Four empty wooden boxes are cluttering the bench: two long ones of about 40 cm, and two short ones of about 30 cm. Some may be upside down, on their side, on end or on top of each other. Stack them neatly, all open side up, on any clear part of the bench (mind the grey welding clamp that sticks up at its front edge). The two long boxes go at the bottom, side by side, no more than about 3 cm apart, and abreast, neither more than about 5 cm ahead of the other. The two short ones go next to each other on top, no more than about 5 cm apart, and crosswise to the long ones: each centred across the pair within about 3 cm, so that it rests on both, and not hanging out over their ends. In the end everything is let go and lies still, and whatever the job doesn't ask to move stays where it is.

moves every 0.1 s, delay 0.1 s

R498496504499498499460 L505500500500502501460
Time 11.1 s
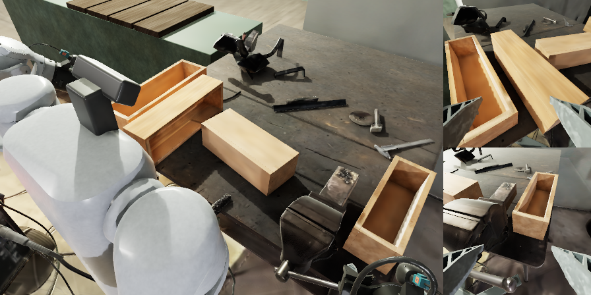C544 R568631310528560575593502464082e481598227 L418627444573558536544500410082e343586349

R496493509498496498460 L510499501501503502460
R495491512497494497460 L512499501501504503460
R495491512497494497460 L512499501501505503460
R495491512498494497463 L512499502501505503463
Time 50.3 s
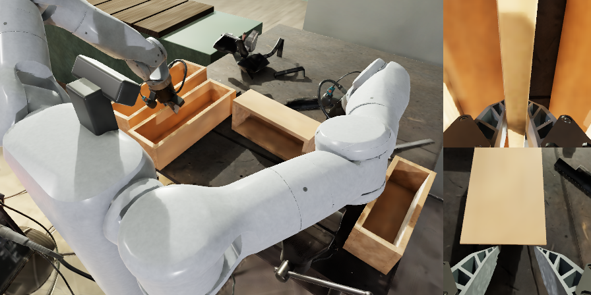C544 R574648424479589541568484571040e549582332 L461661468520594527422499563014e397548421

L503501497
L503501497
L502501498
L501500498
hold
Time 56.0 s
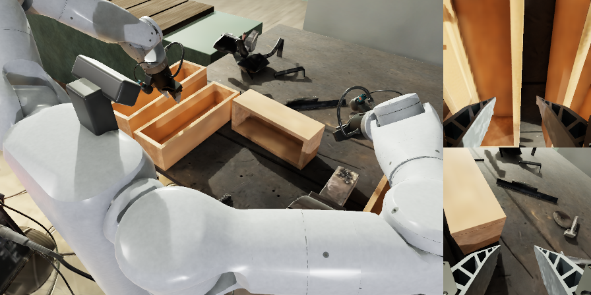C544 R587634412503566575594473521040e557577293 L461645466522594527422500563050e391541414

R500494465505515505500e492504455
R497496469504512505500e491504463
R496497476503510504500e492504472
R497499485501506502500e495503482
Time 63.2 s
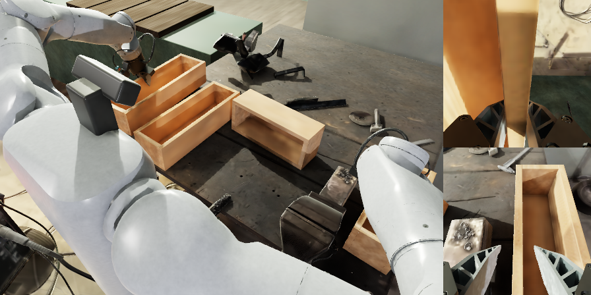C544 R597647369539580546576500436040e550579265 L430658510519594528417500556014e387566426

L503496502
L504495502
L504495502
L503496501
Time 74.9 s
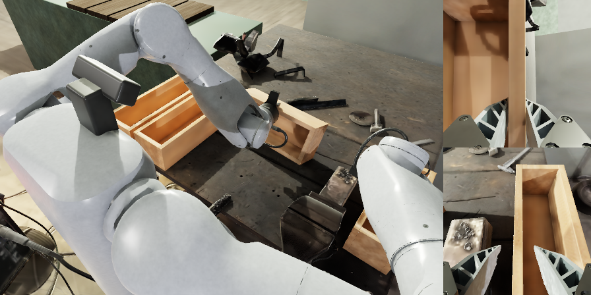C544 R597647369539580546576500436040e550579265 L548644453546535582525407526014e467563403

L508489508
L505476506
L503462503
L500460504499500502490
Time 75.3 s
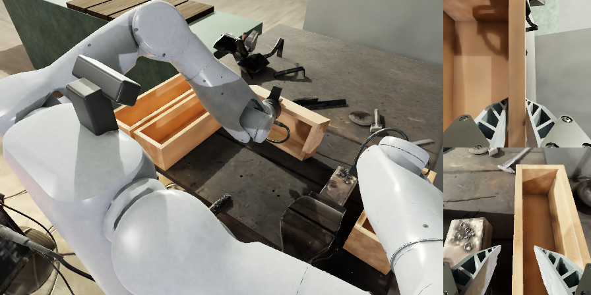C544 R597647369539580546576500436040e550579265 L549639455546535582525407526014e466560403

L498468504495499504490
L496471505494499505490
L497470505494500505490e490470485
L494469506492499507490e490469482
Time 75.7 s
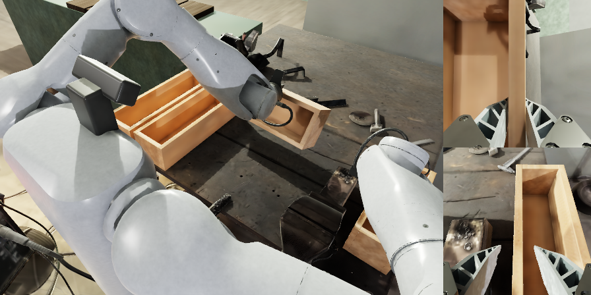C544 R597647369539580546576500436040e550579265 L547630455542546578532412535014e461549400

L493466508491499509490
L493463510491499509490
L492464511490498509490
L492465510489498509490
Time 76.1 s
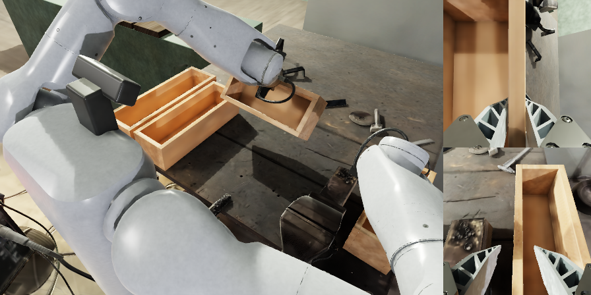C544 R597647369539580546576500436040e550579265 L543622456532565569545425549014e457539395

L492465510489499510490
L492465511490499510490
L492466511490498510490
L497478508495499505490
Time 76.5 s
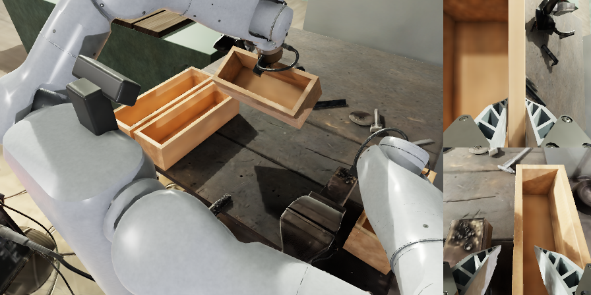C544 R597647369539580546576500436040e550579265 L539611458519581555555445563014e457537392

L501490506
hold
L501498501
L501497502
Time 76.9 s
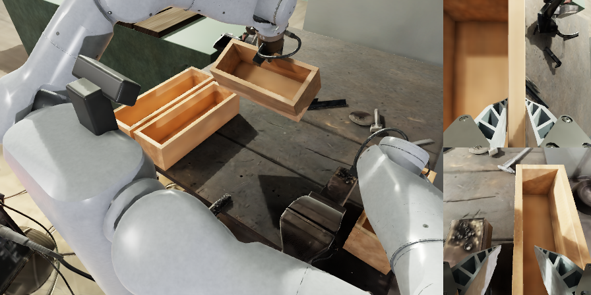C544 R597647369539580546576500436040e550579265 L538608459516583553556448565014e458538391

L501497502
L500498501
L500498501
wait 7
L492505509497500501490e498503508
L469520530490500505490e489511528
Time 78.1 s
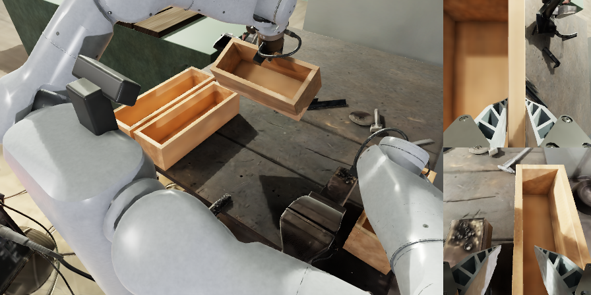C544 R597647369539580546576500436040e550579265 L538607460517583553556448564014e457539393

L431542557483499511490e478522551
L390562571478497517490e467533564
L362570566476495522490e460540562
L412545536485496513490e475527536
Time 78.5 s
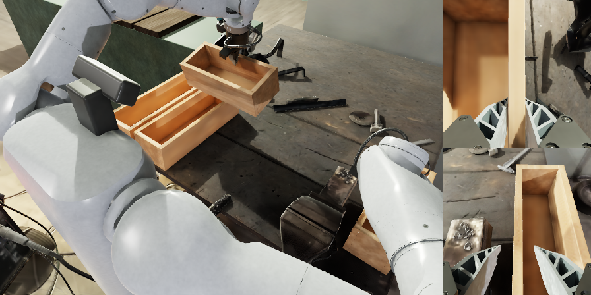C544 R597647369539580546576500436040e550579265 L506623481499595532564476573014e449546409

L423536522488496511490e478522525
L436526512490499511490e482518518
L452521510494497507490e487513513
L493508499
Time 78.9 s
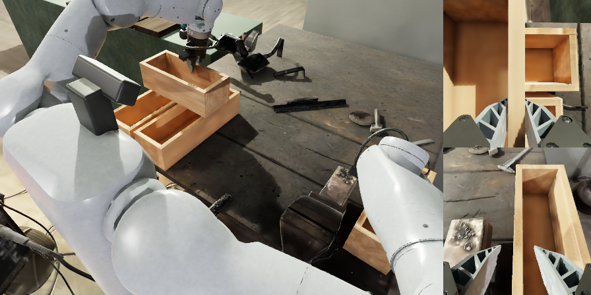C544 R597647369539580546576500436040e550579265 L475636492481597516563499578014e440555421

L502502498
L501501498
L501502498
L501502498
L501501498
L500501499
hold
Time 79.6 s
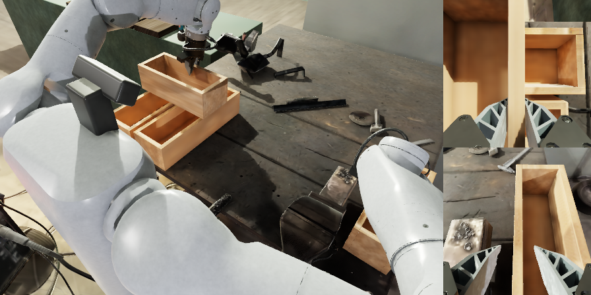C544 R597647369539580546576500436040e550579265 L474637491482597515563500578014e439555421

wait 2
L500502500
L500503499
L500504499
L499504499
L499505500
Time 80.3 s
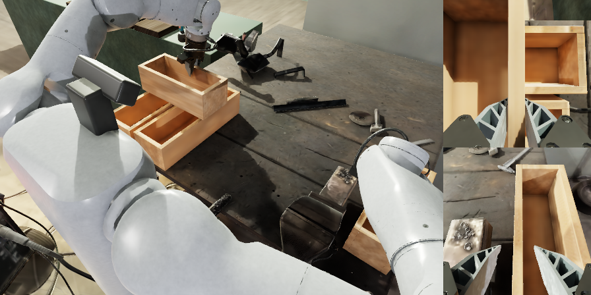C544 R597647369539580546576500436040e550579265 L475638491482597515563500578014e439556421

L499505500
L499504500
L499504500
L499504500
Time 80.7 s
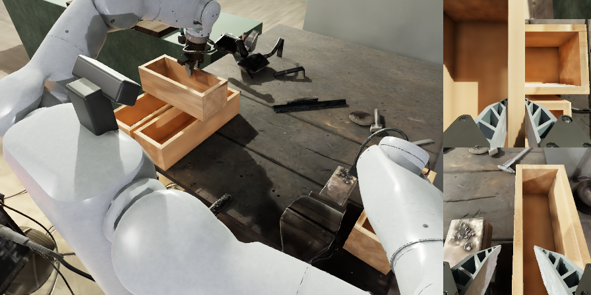C544 R597647369539580546576500436040e550579265 L475640491482597515563500578014e439556421

L499505499e506502498
L499506499e506502498
L500500500
hold
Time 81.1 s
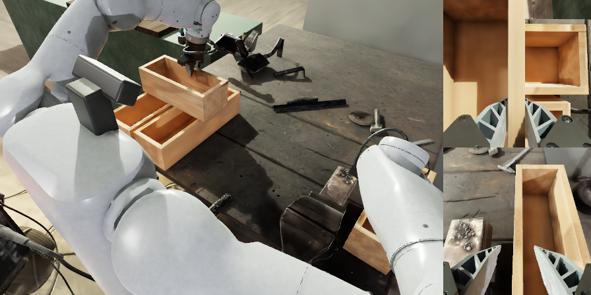C544 R597647369539580546576500436040e550579265 L475640491482597516563499578014e440556421

hold
hold
hold
L500500500500500499537
L500500500500500499537
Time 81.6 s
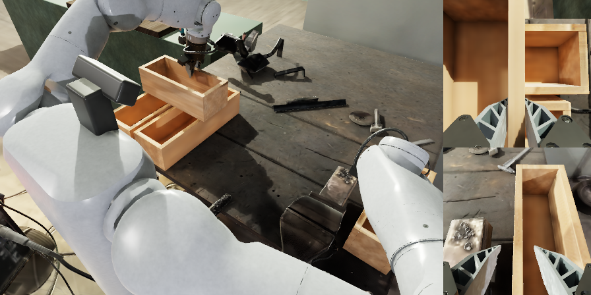C544 R597647369539580546576500436040e550579265 L475640491482597515563500578017e441556421

L503482498500500500529
L507464495500500500509
L511452495
L511453494
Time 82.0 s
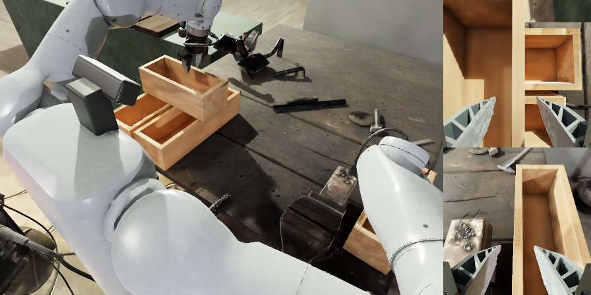C544 R597647369539580546576500436040e550579265 L476631490481597515562500578050e440553419

L490460496
L470465497
L456467498e471466487
L457468498e473470485
